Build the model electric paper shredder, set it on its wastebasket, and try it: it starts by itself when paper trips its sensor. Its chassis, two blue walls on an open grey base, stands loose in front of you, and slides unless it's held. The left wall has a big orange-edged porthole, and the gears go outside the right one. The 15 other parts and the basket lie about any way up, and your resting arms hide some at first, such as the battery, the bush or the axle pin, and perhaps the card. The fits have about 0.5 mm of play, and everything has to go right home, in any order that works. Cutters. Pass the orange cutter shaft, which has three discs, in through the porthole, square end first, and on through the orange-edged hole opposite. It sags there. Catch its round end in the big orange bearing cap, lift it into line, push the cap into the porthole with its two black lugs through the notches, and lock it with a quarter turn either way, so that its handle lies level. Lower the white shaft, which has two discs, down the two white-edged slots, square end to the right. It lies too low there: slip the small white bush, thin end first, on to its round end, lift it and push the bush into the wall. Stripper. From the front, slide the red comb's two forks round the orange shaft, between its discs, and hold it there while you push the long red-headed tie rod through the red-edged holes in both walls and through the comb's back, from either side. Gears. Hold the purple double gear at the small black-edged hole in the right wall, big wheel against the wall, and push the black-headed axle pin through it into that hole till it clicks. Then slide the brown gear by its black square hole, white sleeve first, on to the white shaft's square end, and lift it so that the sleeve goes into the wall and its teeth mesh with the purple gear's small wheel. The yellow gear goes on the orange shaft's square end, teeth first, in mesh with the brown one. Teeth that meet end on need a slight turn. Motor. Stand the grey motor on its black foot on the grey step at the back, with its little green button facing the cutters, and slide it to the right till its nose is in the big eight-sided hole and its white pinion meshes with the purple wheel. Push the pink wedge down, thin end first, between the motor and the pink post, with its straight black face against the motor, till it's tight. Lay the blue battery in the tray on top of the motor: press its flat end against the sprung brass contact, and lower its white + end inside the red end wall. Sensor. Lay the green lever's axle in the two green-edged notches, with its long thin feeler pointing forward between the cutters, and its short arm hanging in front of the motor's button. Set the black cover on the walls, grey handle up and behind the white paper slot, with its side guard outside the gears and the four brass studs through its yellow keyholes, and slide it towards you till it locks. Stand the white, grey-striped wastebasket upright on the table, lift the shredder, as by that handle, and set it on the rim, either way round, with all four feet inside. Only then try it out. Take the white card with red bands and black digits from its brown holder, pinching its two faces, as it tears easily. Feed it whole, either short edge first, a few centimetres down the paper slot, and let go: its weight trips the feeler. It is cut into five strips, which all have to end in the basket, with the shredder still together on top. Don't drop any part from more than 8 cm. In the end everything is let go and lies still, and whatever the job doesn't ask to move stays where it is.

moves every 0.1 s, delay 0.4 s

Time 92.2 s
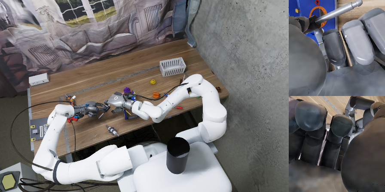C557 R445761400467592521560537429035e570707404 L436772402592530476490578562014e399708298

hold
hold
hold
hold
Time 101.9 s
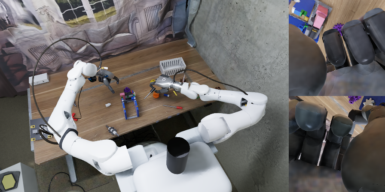C557 R515766439462590522557542430015e635699368 L448754435500594465516535592093e409696340

Re501510493 L515488520508514512500
L516489518507513510500
L512492513505509507500
L510494510504506505500
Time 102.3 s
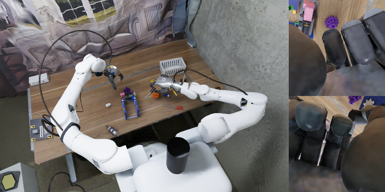C557 R515766439462590522558541430015e635699367 L452751442478595477528528592093e413691346

L508496509503505504500
Re501514491 L507496508502505504500
Re501517490 L506496507502504503500
L506496507502503503500
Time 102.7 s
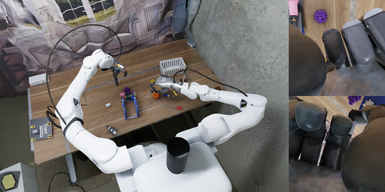C557 R516766439462590522557542429015e635702366 L456748448465593488537525590093e417688351

R502499501 L505497506502503503500
L505498506502503503500
Re500520488 L505498506501503502500
Re499520489 L503499503
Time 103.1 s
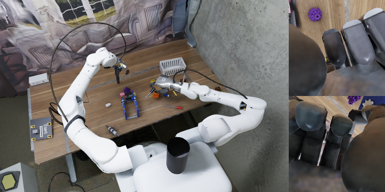C557 R515766439462590522557542429015e635705364 L458746451460592493540524588093e419686353

R502500501 L501499501
R502500502
hold
hold
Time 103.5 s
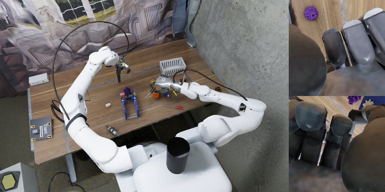C557 R515766439462590522557542429015e635707363 L460745453458591496542524587093e421686355

hold
hold
hold
hold
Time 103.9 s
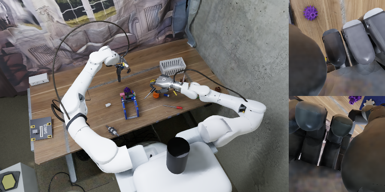C557 R516766439462590522557542429015e635709362 L460745453458590496542524587093e421685355

hold
L500511503502497499460
L501523506504493498460
L502535506505489496468
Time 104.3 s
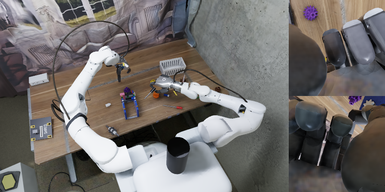C557 R516766439462590522557542429015e635709362 L460745453458590496543524587093e421686355

L504540505506486494488
L503528500503491496495
L504526499503491496500
L502526506507487495500
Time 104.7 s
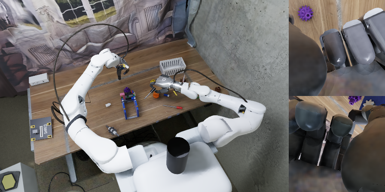C557 R516766439462590522557542429015e635709362 L460751456460592498535517592045e420690353

L504534504507484494500
L505537501506484493500
L506536502507485493500
L505536503507485494500
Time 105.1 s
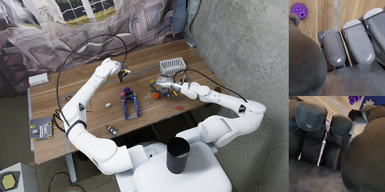C557 R516766439462590522557542429015e635709362 L460761459466594500519507598038e418700349

L507537503506485494500
L509536502505486494500
L508528500503491495500
L506524499502494496500
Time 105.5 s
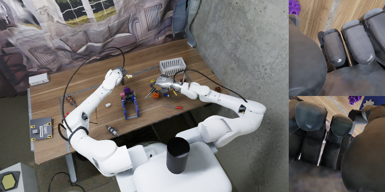C557 R516766439462590522557542429015e635709362 L459773462472596504496495600038e420711345

L503519502502494498500
L502518502502495498500
L504515501501496498500
L503513500501497499500
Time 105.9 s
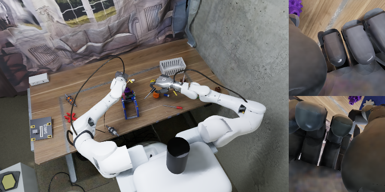C557 R516766439462590522557542429015e635709362 L461783464478597507482489598038e425720344

L502510501501497499500
L503510501
L502509501501497499500
L502509501501497499500
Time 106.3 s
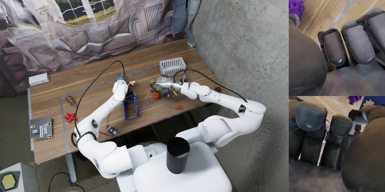C557 R516766439462590522557542429015e635709362 L461788465479597508475487596038e428724343

L502508499
L502504499
hold
hold
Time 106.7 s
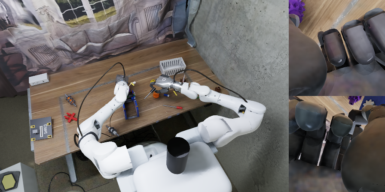C557 R516766439462590522557542429015e635709362 L461791466480598509472486595038e430725344

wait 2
L502501506501507503500
L503502512502514506500
L502502512503516507500
L500502511502516508500
L501505507501517507500
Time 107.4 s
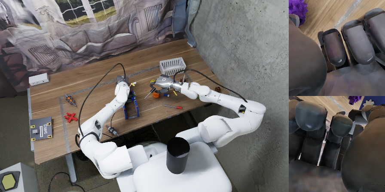C557 R516766439462590522557542429015e635709362 L463792466479597510475485596038e431725344

L501506505500518507500
L499508500499518506500
L499508497498517505500
L496509494498515504500
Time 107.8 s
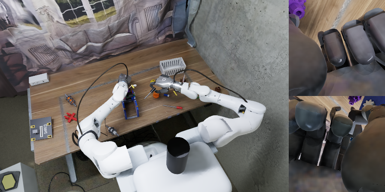C557 R516766439462590522557542429015e635709362 L466794470474595518501481598038e429722346

L494508493498512503500
L493507493498509502500
L495503497499505502500
L496503500
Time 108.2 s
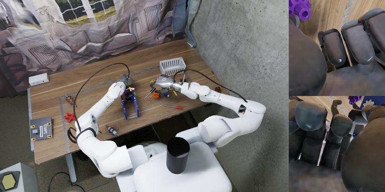C557 R516766439462590522557542429015e635709362 L467798469473594523526484595038e428718347

L497505502
L498507502
L498508501
L499507501
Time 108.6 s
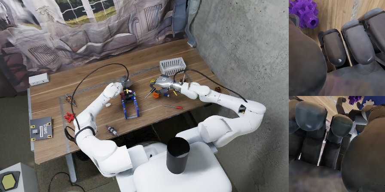C557 R516766439462590522557542429015e635709362 L466800467473593524534486593038e427716348

L500505500
L501502500
hold
hold
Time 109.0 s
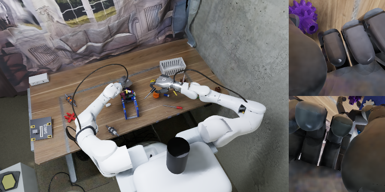C557 R516766439462590522557542429015e635709362 L464802468473593524534486593038e428716349

hold
L501501499500500500462
L500501499500500500462
L500502498499500500490
L500501499499500500491
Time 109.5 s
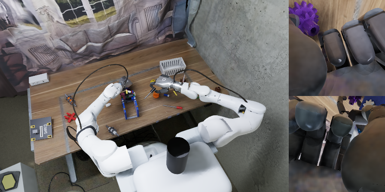C557 R516766439462590522557542429015e635709362 L465803468473593524534486593038e429717349

L499500500500500500491
L499500500500500500491
hold
hold
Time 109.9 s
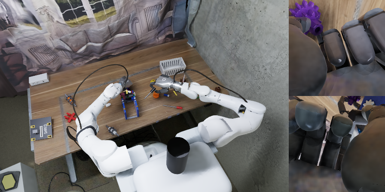C557 R516766439462590522557542429015e635709362 L465803468473593524534486593012e429717349

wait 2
L500487500
L500474500
L486465492
L471463483
L461476478
L462486478
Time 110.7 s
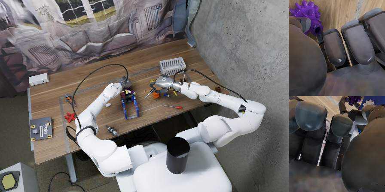C557 R516766439462590522557542429015e635709362 L465801466473594522534488593012e425715347

L467491478
L478494485
L478495486
L476495482
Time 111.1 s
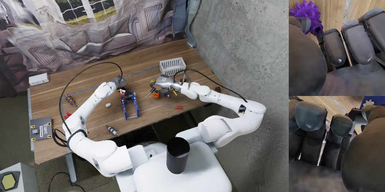C557 R516766439462590522557542429015e635709362 L454791459473594523534487593012e415711340

L469496479
L477497485
L478498485
L476498482
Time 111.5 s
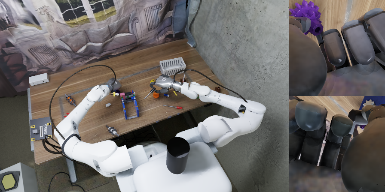C557 R516766439462590522557542429015e635709362 L444790451473594523535487593012e409709332

L468500478
L476499485
L478500486
L477501483
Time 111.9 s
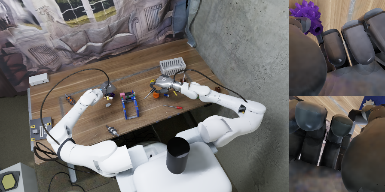C557 R516766439462590522557542429015e635709362 L435790444474594523535487593012e404707324

L469503479
L477502485
L478504485
L478507483
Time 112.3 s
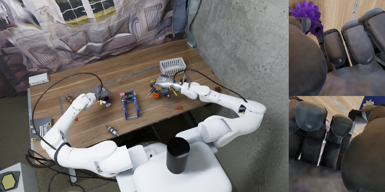C557 R516766439462590522557542429015e635709362 L425791437473594523535487593012e401705318

L474509481
L482506487
L487506492
L490507493
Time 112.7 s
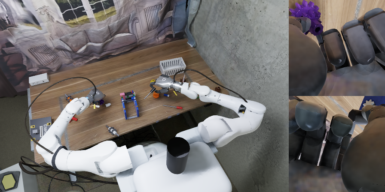C557 R516766439462590522557542429015e635709362 L416793431473593524535486593012e399703313

L490509492
L491507493
L495504496
L497504499
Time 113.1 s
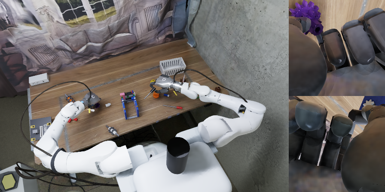C557 R516766439462590522557542429015e635709362 L410796426473593524534486593012e399703310

L499506500
L500507501
L501507501
L501507501
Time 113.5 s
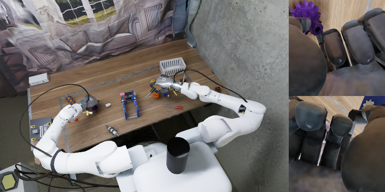C557 R516766439462590522557542429015e635709362 L408798424473593523534487593012e399703309

L501504501e502507500
L502501501e502506499
L502499502
L502499502
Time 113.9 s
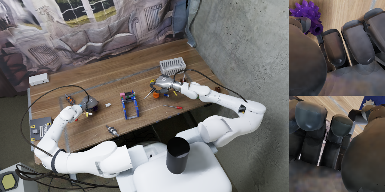C557 R516766439462590522557542429015e635709362 L407801424473593523534487593012e399705309

L502498503
L501497503
L501498503
L500498502
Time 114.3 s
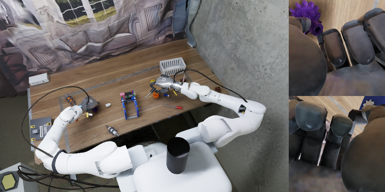C557 R516766439462590522557542429015e635709362 L407802423473594523534487593012e399706309

L500499501
hold
hold
hold
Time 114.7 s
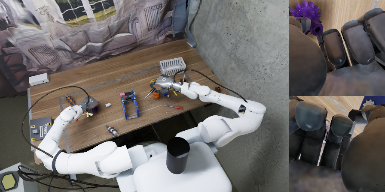C557 R516766439462590522557542429015e635709362 L408802424473594523534487593012e399706309

L500501500
L500503500
L500505500
L501507500
L501508499
L502508498
L501506497
L502504498
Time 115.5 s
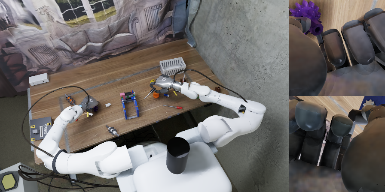C557 R516766439462590522557542429015e635709362 L407802424473593524534486593012e400707310

L501504498
L501504498
L501504497
L501504497
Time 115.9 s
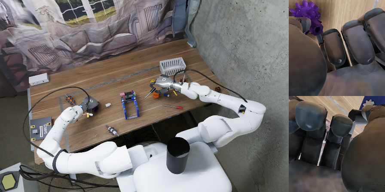C557 R516766439462590522557542429015e635709362 L407803425473593524534486593012e400707310

L501503497
L500500500
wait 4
L500500500501500500524
L500500500501500500524
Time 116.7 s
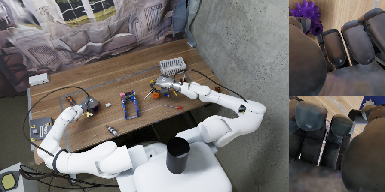C557 R516766439462590522557542429015e635709362 L407803425473593524534486593012e400707311

L500500499500500500517
L501504496
L500504496
L500504496
L500504496
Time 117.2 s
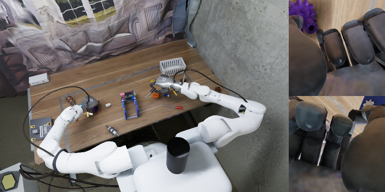C557 R516766439462590522557542429015e635709362 L407802426473593525534485593030e400707311

L500504496
L500504496
L500504496
L500504496
L503501495
L505497493
L508491492
L509485494
L505487499
L501491502
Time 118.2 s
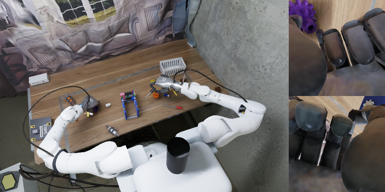C557 R516766439462590522557542429015e635709362 L408802424473593524534486593030e400706310

L498494503
L499495503
L499495504
L499495504
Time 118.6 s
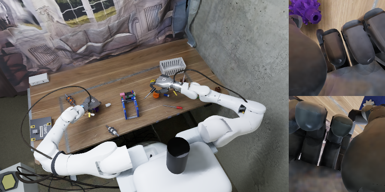C557 R516766439462590522557542429015e635709362 L411800422473594523534487593030e399705307

L499496503
L499498501
hold
hold
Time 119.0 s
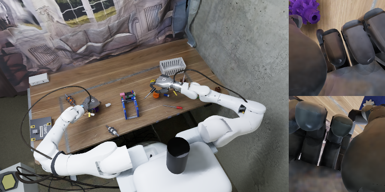C557 R516766439462590522557542429015e635709362 L411799422473593523534487593030e399705307

hold
hold
L502500499503501506506
L503502497507503513506
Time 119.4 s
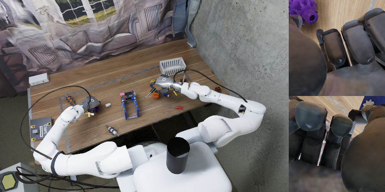C557 R516766439462590522557542429015e635709362 L410799423473593524534486593030e399705306

L507505493507504515500
L508508489506504515500
L507507490506503515500
L507507491506503515500
L507508491506503514500
L507509491506503514500
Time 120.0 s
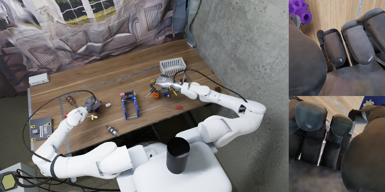C557 R516766439462590522557542429015e635709362 L411798423455582536542484589035e398705302

L506509491506503515500
L507509491505504515500
L508509492505504514500
L506509493506503514500
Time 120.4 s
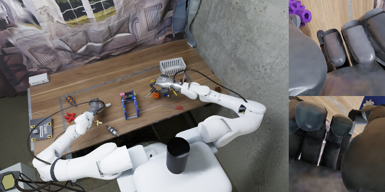C557 R516766439462590522557542429015e635709362 L411798422440565546549485586035e399707298

L506509492506503514500
L506511491506503514500
L505511492506503515500
L505511492506503515500
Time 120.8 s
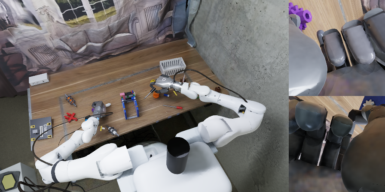C557 R516766439462590522557542429015e635709362 L413798421430545556557488581035e400711297

L505511491506503514500
L505512491506502514500
L503511493502501508500
L503510495
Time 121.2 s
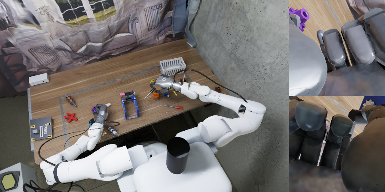C557 R516766439462590522557542429015e635709362 L414799419426522563563493577035e403717297

L500503498e502504497
L500502499
L500502498
L501502499
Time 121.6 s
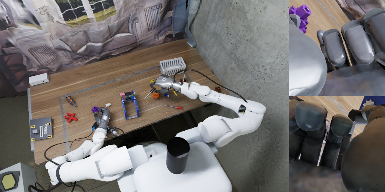C557 R516766439462590522557542429015e635709362 L415801417425509565566497575035e405721297

hold
hold
hold
hold
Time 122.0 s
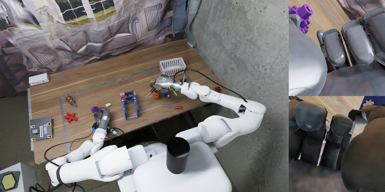C557 R516766439462590522557542429015e635709362 L415802417425510565565497576035e405722296

hold
L494501506
L489502511500499501500
L488500511
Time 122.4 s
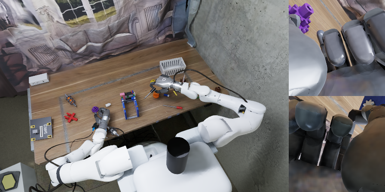C557 R516766439462590522557542429015e635709362 L415802417425510565565497576035e405722297

L491498510
L491499509
L490500508
L492499508
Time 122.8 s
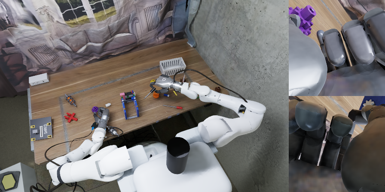C557 R516766439462590522557542429015e635709362 L413803420424509565565498576035e406722298

L493499507
L493499507
L492499506
L493499505
